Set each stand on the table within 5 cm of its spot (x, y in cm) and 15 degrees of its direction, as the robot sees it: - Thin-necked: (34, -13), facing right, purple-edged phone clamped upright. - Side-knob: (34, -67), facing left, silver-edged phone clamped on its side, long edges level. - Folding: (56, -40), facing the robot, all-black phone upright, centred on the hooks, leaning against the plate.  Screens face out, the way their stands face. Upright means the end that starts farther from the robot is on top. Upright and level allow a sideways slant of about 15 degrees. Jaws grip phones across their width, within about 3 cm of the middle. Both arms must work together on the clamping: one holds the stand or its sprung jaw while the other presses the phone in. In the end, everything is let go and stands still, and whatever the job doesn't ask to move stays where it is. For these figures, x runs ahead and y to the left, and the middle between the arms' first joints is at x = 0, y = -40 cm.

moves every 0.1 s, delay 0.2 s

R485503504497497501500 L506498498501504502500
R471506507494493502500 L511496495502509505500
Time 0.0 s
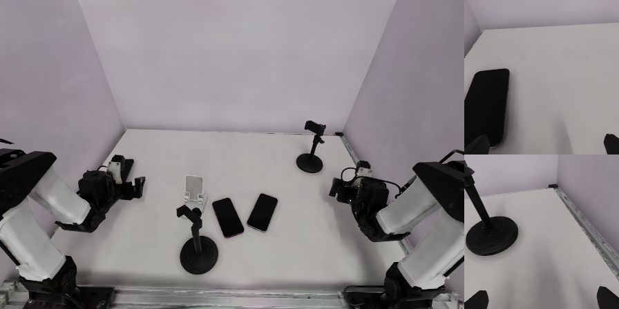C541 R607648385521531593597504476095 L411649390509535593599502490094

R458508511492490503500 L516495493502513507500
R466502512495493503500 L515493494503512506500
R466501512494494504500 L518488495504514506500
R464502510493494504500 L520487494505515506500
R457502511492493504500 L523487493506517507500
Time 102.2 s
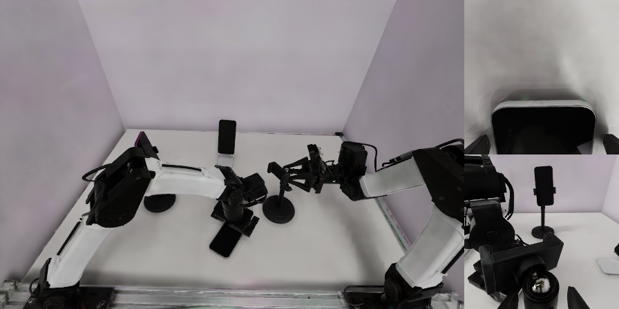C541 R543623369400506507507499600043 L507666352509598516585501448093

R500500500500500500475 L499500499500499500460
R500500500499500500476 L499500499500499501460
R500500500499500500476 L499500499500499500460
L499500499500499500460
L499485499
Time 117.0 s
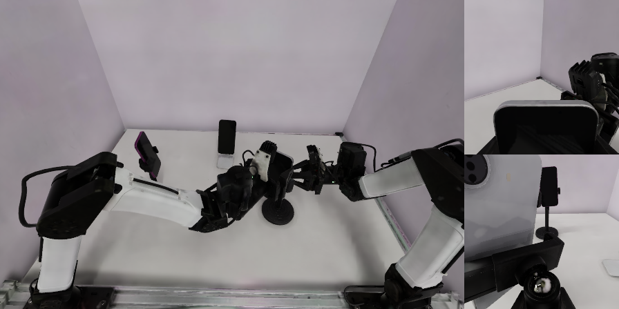C541 R542623367400505504504500600026 L536604362566498575575494434071

hold
L502500502500504499490
L504500504500508498490
L506500505500512498490
L507500505500515497490
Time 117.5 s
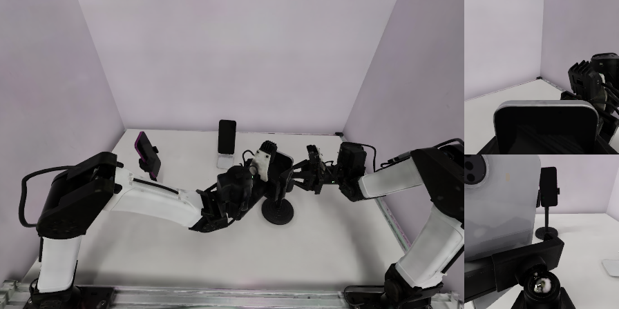C541 R542623367400505504504500600026 L536604362566498575575494434071

L507501504500517497490
L506501503500517497490
R501500498 L505502502500517497490
R501500497 L504503503500517497490
R501500497 L500504507500515497490
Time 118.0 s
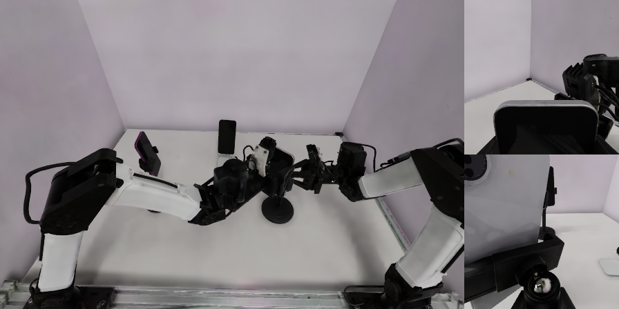C541 R542623368400505506506500600026 L538604364575497566566493425071

R500500496 L496505511500514497490
R499500495500497500490 L491506517499510498490
R498500494500496500490 L485507523499507498490
R497500493500496500490 L483508526500504499490
R497500493500496500490 L481509528500502499490
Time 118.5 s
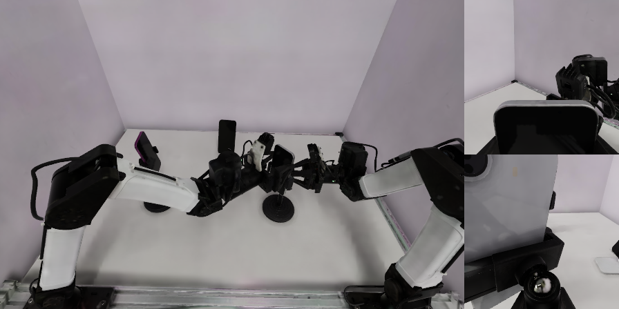C541 R543623370400505508508500600026 L539603366584496554554492416071

R498500494500496500490 L485509521499501499490
R499500495500497500490 L488509518499500499490
R499500495500497500490 L488509518
R499500495 L490509515499497500490
R499500495 L491508513
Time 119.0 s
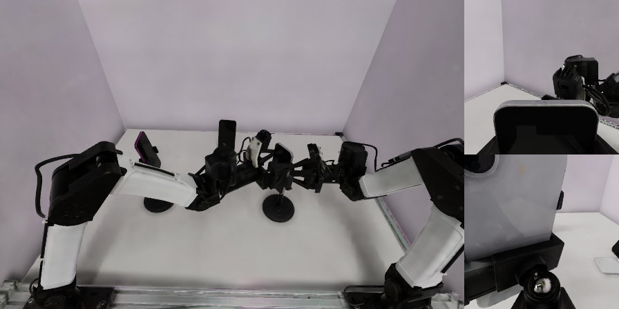C541 R543623370400505508508500600026 L539603367588495547546490412071

R499500495 L493508510499498500490
R499500496 L495508508
R499500496 L496507506499499500490
R499500496 L498507504
R499500496 L498507505
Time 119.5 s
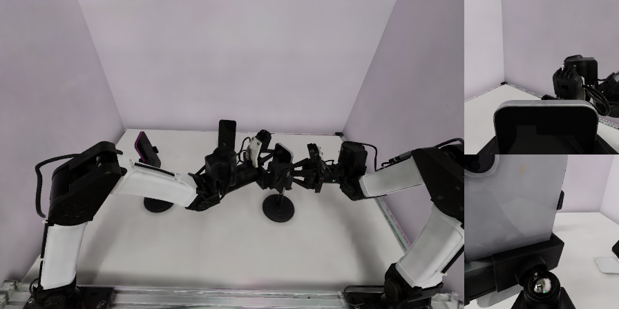C541 R543623370400506508508500600026 L539603367588495547546490412071

R499500496 L497507505
R499500496 L497507505
R499500496 L497507505
R499500497 L497507505
R499500497 L497507505
R499500497 L497507505
R499500497 L498507505
R499500497 L498507505
R499500497 L497507505
R499500497 L497507505
R499500497 L497507505
R499500497 L497507505
R500500497 L497507508492498496490
R500500497 L496508512485498492490
R499500497 L495509515478497489490
R499500497 L494509518473497487490
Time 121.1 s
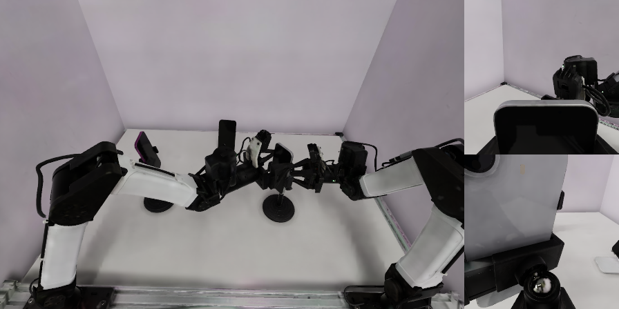C541 R543623370400506508508500600026 L539603367588494547546489412071

R499500498 L493510518471497486490
R498500498 L493511518470497486490
R498500498 L493513518469497486490
R498500498 L493514518469497486490
R498500498 L493515517468497485490
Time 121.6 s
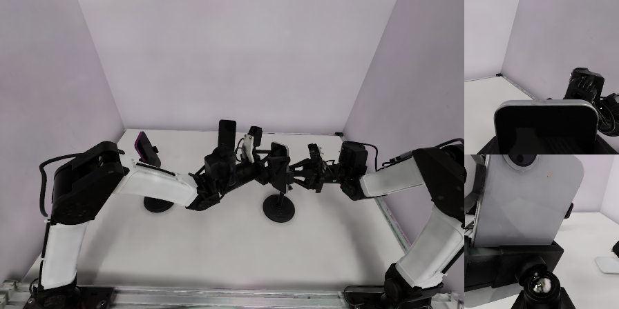C541 R544623369400506508508500600026 L537603370585494552546461420071

R498500498 L493516516468497485490
R498500498 L493517515468497486490
R498500498 L493517514468497486490
R497500498 L494518513468497486490
R497500498 L494519512468497486490
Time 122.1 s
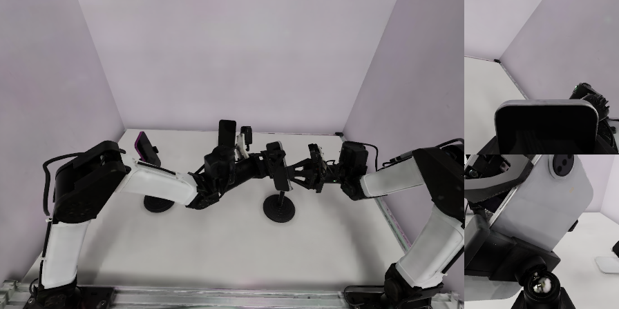C541 R544623369400506507507500600026 L535606375582496557538429440071

R497500498 L494519512468497485490
R497500498 L494520510468497485490
R497500498 L495520509468497485490
R497500498 L495520508469497485490
R497500498 L495520507469497485490
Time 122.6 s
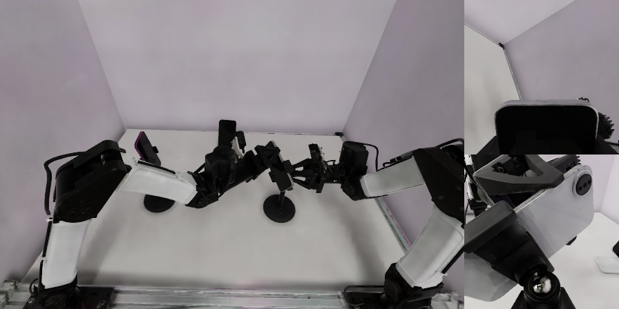C541 R544623369400505507507500600026 L533610378580502561526409468071

R496500498 L496520506469497485490
R496500499 L496520505469497485490
R496500499 L496520504470497485490
R496500499 L497519503472497486490
R495500499 L497517502474497486490
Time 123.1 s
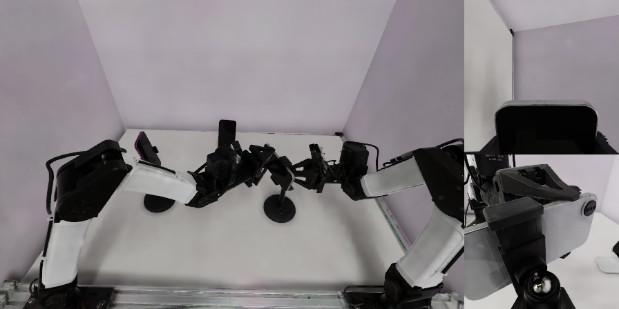C541 R544623369400505507507500600026 L532614379578508562513401496071

R495500499 L497511502486498492490
R495500499 L497505502497499498490
R495500499 L497500501507500503490
R495500499 L497497501513501506490
R495500499 L497497502512501506490
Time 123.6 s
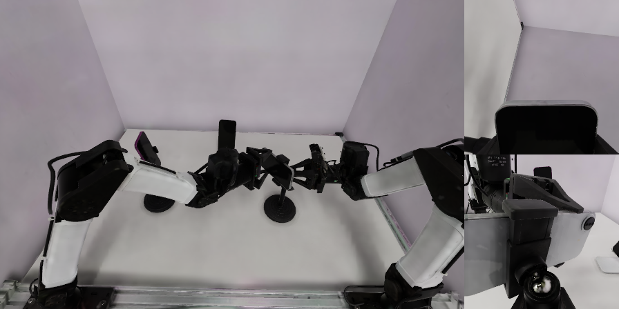C541 R544623369400505507507500600026 L532617379578512562502401515071

R495500499 L497497501511501506490
R495500499 L497499501509500505490
R495500499 L496500502507500504490
R495500499 L496500501506500504490
R495500499 L496500502506500503490
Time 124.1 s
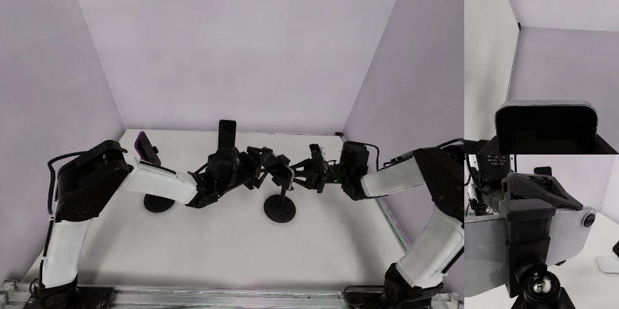C541 R544623369400505507507500600026 L532616379578510562505401510071

R495500499 L496500502506500503490
R495500499 L496500502506500503490
R495500499 L496500502506500503490
R495500499 L496500501506500503490
R495500499 L496500501506500503490
R495500499 L496501501506500503490
R495500499 L496501502506500503490
R495500499 L496501502506500503524
R495500499 L496500502506500503524
R495500499 L496501502506500503522
R498501501 L489510512503495507500
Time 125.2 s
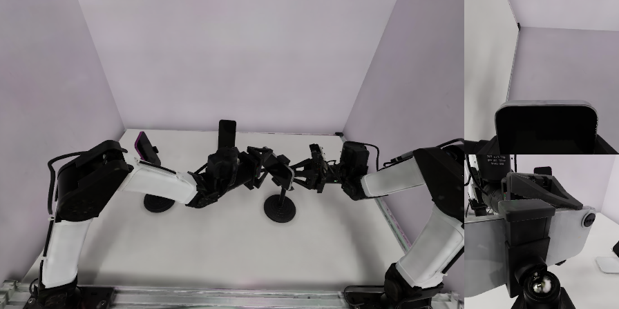C541 R544622368400505506506499600026 L534613376581506558502400507092

R500501504 L485512518502493507500
R500501504 L485512517501493506500
R500501504 L488512514500494505500
R501501503 L476511507499494505500
R502501504 L466509500498495504500
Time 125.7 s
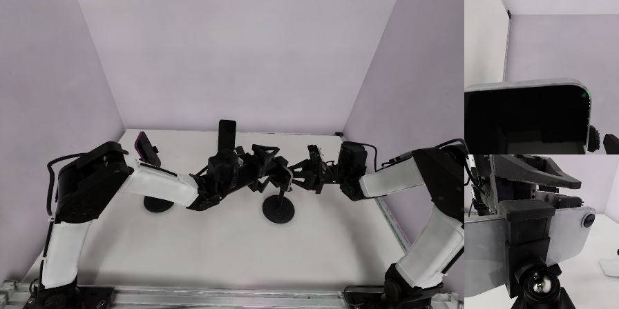C541 R543622368400505505505499600026 L535613374582505557504400503093

R503486503501502500490 L458504496499495504500
R503470502 L459486496501495502500
R504468501502502500490 L469486499501496502500
R510461503505505501490 L467485508503495505500
R517456507510509502490 L463489515504494510500
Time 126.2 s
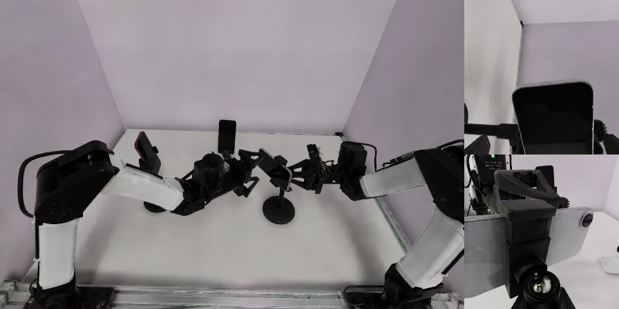C541 R543622368400507506507503600026 L523617373580511559510401504094

R517458509512508503490 L467496514503494510500
R522463511512511503490 L465497517503494513500
R526470513510513502490 L466499517503494515500
R526475513509513502490 L467504516502494517500
R528473514511514502490 L462502519503494518500
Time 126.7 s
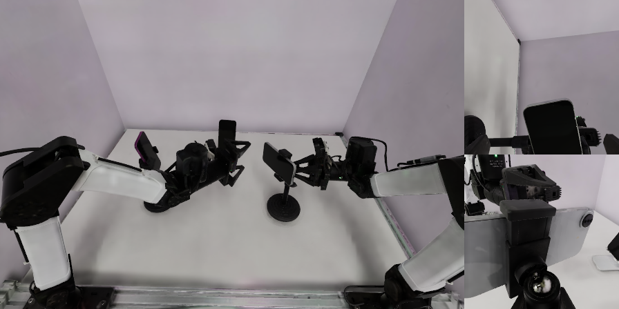C541 R546617368401508514514504599026 L512611378575510565516401497094

R528470515512515502490 L460503518503494519500
R526470514513514502490 L461505517502494518500
R530471516514516502490 L473507510500496514500
R533472519514518501490 L485510502498498510500
R535477519514518501490 L494513497496500507500
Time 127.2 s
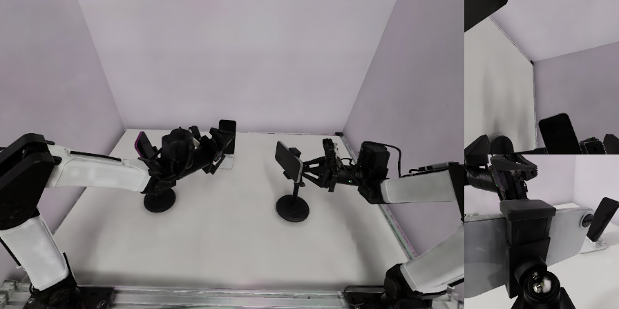C541 R555619371406510531532508594026 L497607388566517573534406491094

R533479519514517501490 L496511496496500505500
R523475515515512501490 L497509497496500503500
R516478513515508501490 L497507497496500503500
R512484512513506500490 L497505497497500502500
R511488511513505500490 L498503497
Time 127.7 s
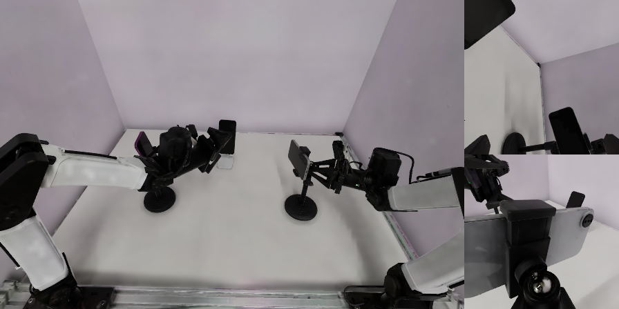C541 R563622375412511546547508588026 L497609387565521573538408492094

R511489511511504500490 L499501498
R511491510510504500490
R510494510508504500490
R510496509507504500490
R510499509506504500490
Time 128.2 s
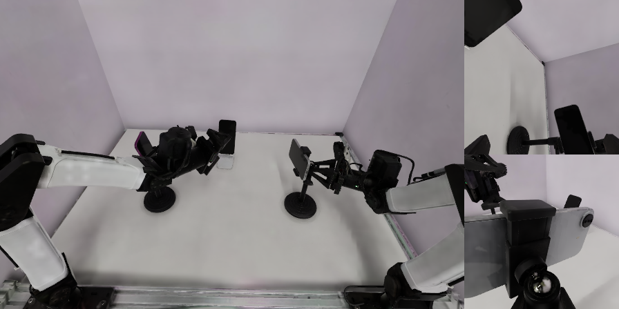C541 R563622375412508547547504588026 L496610387565524573540409494094

R510501509505504500490
R510501509504505500490
R510501508502505500490
R510500508502505500490
R510500508501505500490
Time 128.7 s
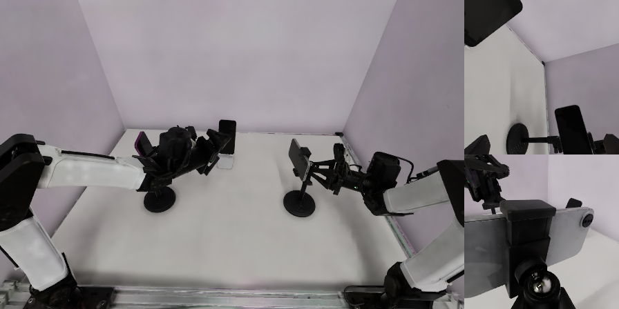C541 R563622376412506546546500589026 L496610387565524573540408494094

R510500508501505500490
R510500508501505500490
R510500508501505500490
R509500507501504500490
R507500506501504499490
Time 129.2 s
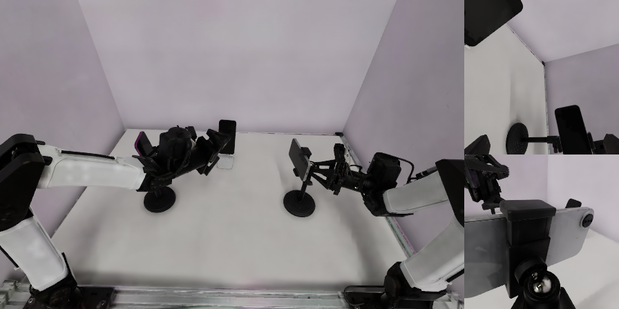C541 R564623376412505547547500588026 L496610387565524573540408494094

R504500504
R501500502
hold
hold
hold
hold
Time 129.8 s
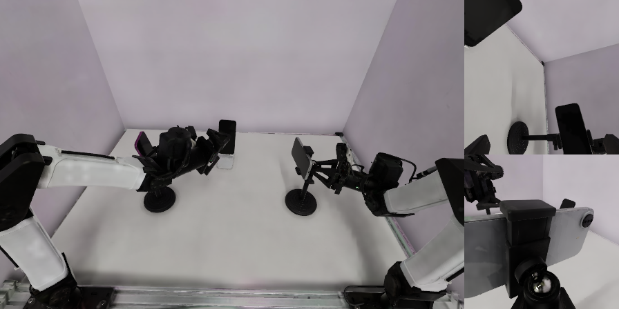C541 R565623377413505549549500587026 L496610387565523573539408494094

hold
hold
hold
hold
hold
hold
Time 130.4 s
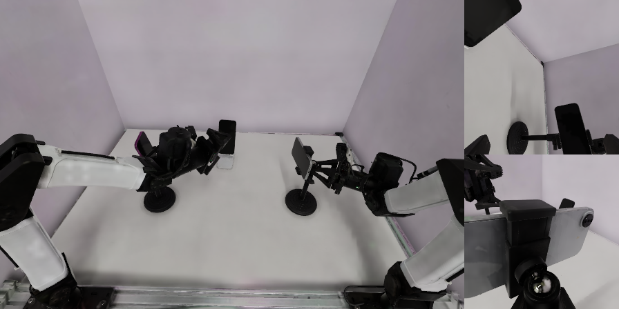C541 R566623377413505550550500587026 L496610387565523573539408494094

hold
R500500501500500500517
R500500501500500500517
R500500501500500500516
R497498496499496502500
R496498495499495502500
